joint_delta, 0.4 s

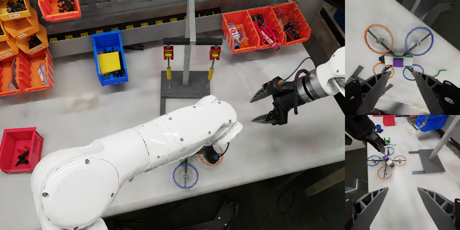R joints 53 -19 -47 -90 55 25 73, 436 -252 169, 19 58 -79, 95 -30 1, 64. L joints -42 -83 29 -97 -31 16 -72, 395 -22 104, 21 14 -97, -52 86 1, 49. Camera 85 87 916, 46 -10 -88, -22 -98 0

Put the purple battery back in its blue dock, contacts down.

R500500500500500500500501 L493479499513492477504501
